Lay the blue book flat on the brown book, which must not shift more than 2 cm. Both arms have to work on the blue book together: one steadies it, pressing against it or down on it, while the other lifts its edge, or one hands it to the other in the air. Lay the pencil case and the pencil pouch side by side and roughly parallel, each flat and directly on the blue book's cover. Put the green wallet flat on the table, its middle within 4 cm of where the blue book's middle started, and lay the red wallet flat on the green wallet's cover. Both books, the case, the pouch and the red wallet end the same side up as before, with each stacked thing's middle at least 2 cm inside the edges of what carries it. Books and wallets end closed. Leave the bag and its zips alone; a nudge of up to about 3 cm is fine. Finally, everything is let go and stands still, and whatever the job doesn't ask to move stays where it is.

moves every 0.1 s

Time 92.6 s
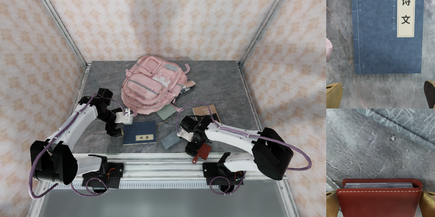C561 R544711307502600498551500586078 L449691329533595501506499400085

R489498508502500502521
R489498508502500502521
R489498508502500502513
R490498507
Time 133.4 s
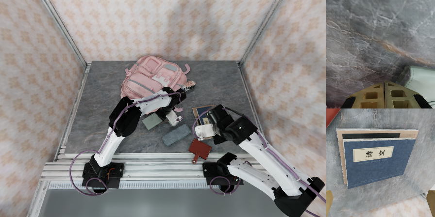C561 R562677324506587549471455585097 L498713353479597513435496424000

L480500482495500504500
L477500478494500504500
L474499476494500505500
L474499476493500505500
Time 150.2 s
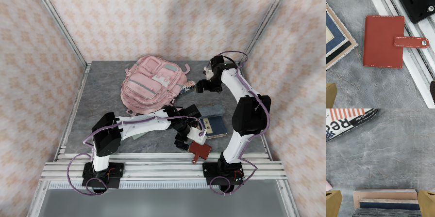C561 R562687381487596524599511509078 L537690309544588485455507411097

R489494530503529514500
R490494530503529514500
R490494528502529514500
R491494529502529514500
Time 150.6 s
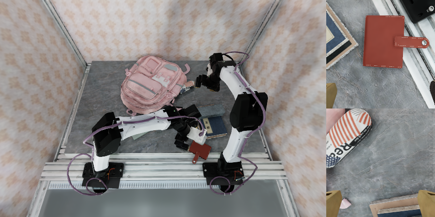C561 R560687386484595525596521483078 L537690309544588485455507411097

R491495529502529513500
R491495528502529513500
R491495528502529513500
R491495529502529514500
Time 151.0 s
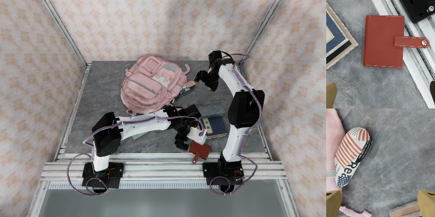C561 R558687391482594527586529457078 L537690309544588485455507411097

R490495530502528514500
R492495525503521511500
R492494524503519510500
R493494523504518509500
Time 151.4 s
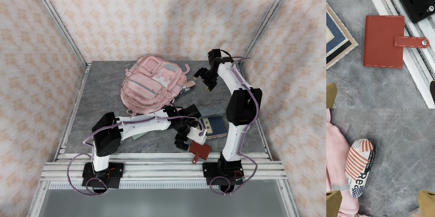C561 R557687395480594529572534440078 L537690309544588485455507411097

R493494524504518509500
R494495520504514507500
R493495521505512506500
R493495521505511506500
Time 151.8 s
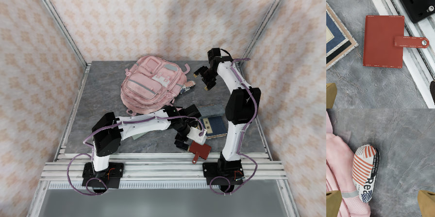C561 R556687397479593530562536430078 L537690309544588485455507411097

R492495523505511506500
R492495522506510506500
R492496519506507504500
R493495516506504503500
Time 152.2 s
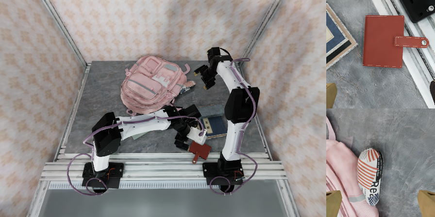C561 R556687399479593531555537425078 L537690309544588485455507411097

R493495516507503503500
R494495516507502502500
R494495516507502502500
R495495515506501502500
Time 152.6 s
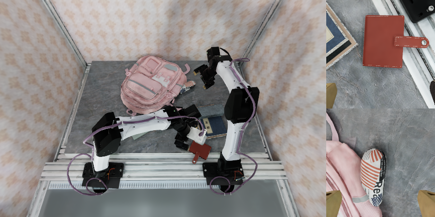C561 R555686401479592533554539425078 L537690309544588485455507411097

R496496512505500501500
R498497509504500501500
R499498506
R499498503
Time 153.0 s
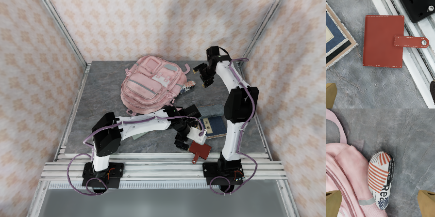C561 R554686403478591536553542426078 L537690309544588485455507411097

hold
hold
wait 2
R494513500495504498495 L504512500499500501500
R488527501491509496495 L509523500
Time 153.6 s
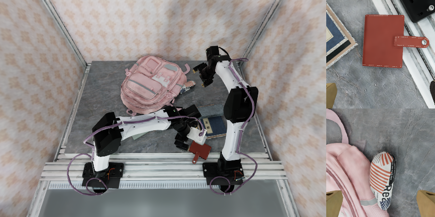C561 R554686404478590537552543426076 L537691309544589485455507411097

R487534501489511495494 L511527499499501502500
R490540501489507495500 L517531497499502502500
R498539503491503495500 L521532496499503503500
R505525503494502496500 L521519498
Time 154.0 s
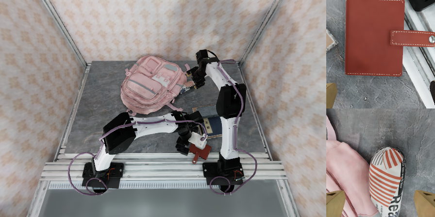C561 R546696407479593531550537422070 L538704306535592480453499412097

R507522502495502495500 L522512500501502498500
R508521502495502496500 L521507501501501497500
R507521502495502496500 L522508501501501497500
R507524500494501495500 L519511500
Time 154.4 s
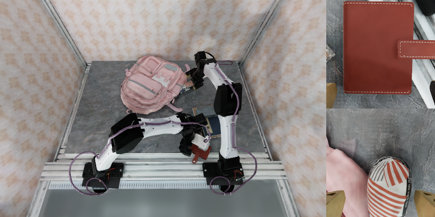C561 R545703410480594528550535421070 L542710305533592479451498413097

R507521498494501495500 L514511499
R507516498495501496500 L514504501500501498500
R507510495496501496500 L513499502500500497500
R507507494496501496500 L511499502
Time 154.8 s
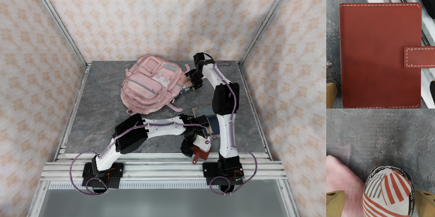C561 R545707411480594527550534420070 L544712305532592479451498413097

R507506493496501496495 L506499500
R507505493496501496495 L506499500
R507506493496501496490 L506499500
R507506492496501496490 L506499500
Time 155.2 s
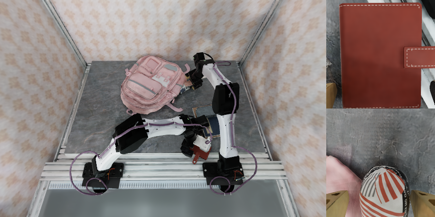C561 R545707411480594527550534420060 L544712305532592479451498413097

R507506493496501496490 L506499500
R505505494497501497490 L506499500
R504504496498501498490 L505499500
R502502497498500499490 L503499500
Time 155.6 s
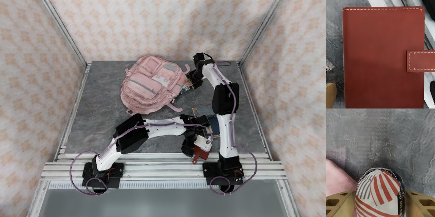C561 R546707411483595526550531419046 L545712305533592479451498413097

R502502497499500499490 L502499500
R502502497499500499490
R501502498499500500490
R501502498499500500495
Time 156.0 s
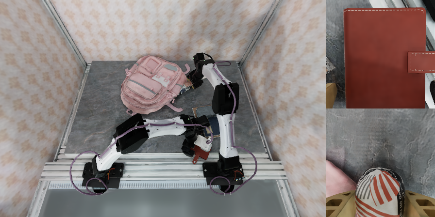C561 R546707410483595525550530419043 L545712305534592479451498413097

R501502498499500500495
R501502498499500500495 L500499500500500499495
R501502499499500500505 L500499500500500500495
R500502499 L500499499500500500490
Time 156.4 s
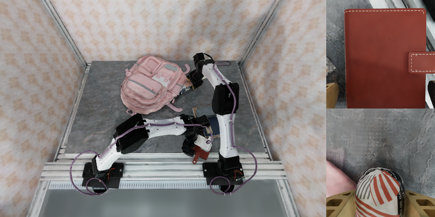C561 R546707410483595525550530419043 L546712305534592479451499413091

L500499499500500500490
L500499499500500500490
L500499499500500500490
L500499499500500500490
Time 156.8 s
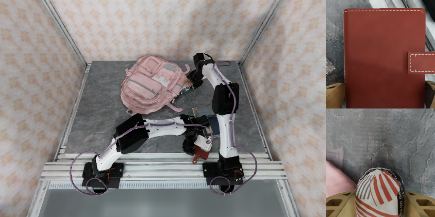C561 R546708410483595525550530419043 L546712305534592479451498413079

L500499500500500500490
L500499500500500500495
L500499500500500500495
L500499500500500500495
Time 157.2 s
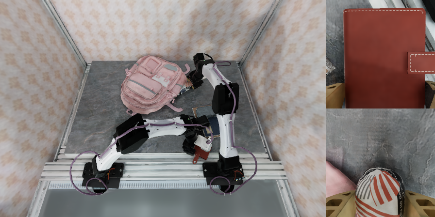C561 R546708410483595525550530419043 L546712305534592479451498413079

L500499500500500500505
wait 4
R502499499 L499497501
R504498498500499500500 L499494502
R513496498 L495484504501499498500
R521494497500497500500 L490475505501498497500
R528492496 L483463507502497495500
R535490495499498500500 L477450509502496493500
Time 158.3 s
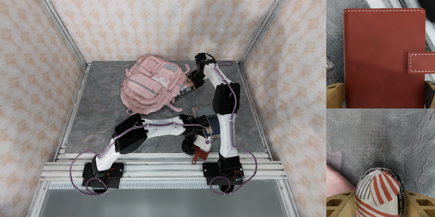C561 R549708410481595524551531420043 L544710305534592480451499413079

R532490494 L480451508503497493500
R533483489 L487461510502497494500
R534476485498499497500 L490479508501498497500
R533467479498499498500 L489492505
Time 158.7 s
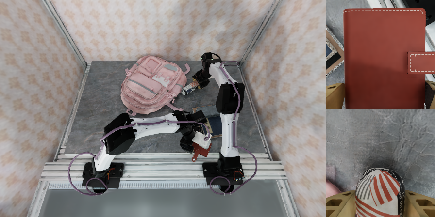C561 R557707409482596522551528419043 L543700306540590482452504412079

R529461478 L489494504
R522457480 L489494504
R511456489504498499500 L489494504
R507453497508498500500 L491493504
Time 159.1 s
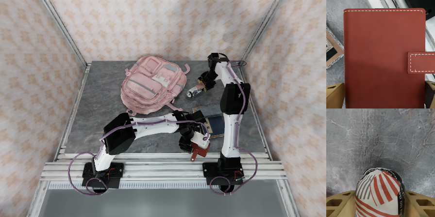C561 R564705402483598514550521416043 L541701307539590482453502412079

R506453501510498500500 L495490503
R507451504511499500500 L499490502
R508450505512499500500 L501494500
R508451506512499500500
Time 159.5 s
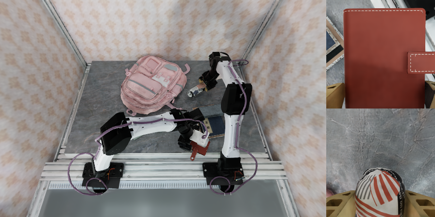C561 R565702401483598514550520416043 L540698307541590483454504411079

R507452507512499500500 L500503499
R507453507512499500500 L500503500
R507452508513499500500 L500503500
R506452509514499500500 L500503499
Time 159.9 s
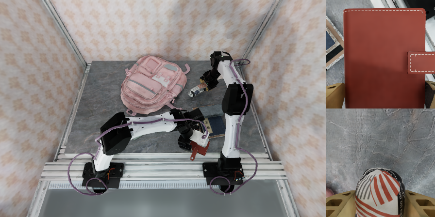C561 R566701400483598513550520415043 L540698307541590483454504411079

R505452510514499500500 L500503500
R504456509513499500500 L500503500
R503460509512498500500 L500503500
R503461508512498500500 L500502499
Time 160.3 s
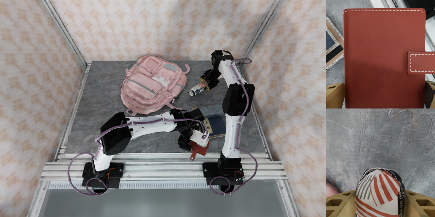C561 R567699401483597515550522416043 L540698307541590483454504411079

R503461508512498500500 L500502500
R503463508511499500500 L500502500
R502471507509499500500 L500502500
R500484505506500500500 L500502500
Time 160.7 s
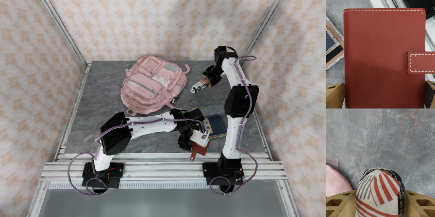C561 R568690401483596522550528418043 L540698307541590483454504412079

R499495504 L500502500
R499500504 L500502500
R499502504 L500502500
R499502503 L500502500
